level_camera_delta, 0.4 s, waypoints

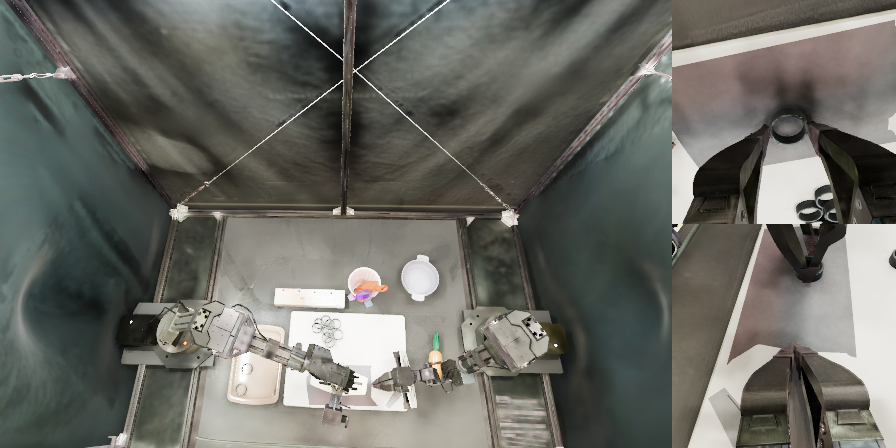R 120 1217 84, -87 48 -12, -13 1 99, 0. L 12 1212 94, -2 100 1, -99 -3 16, 31. Camera 1234, 0 89 45, 100 0 0

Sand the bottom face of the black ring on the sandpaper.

R504505498501498498500 L541500496499499500484
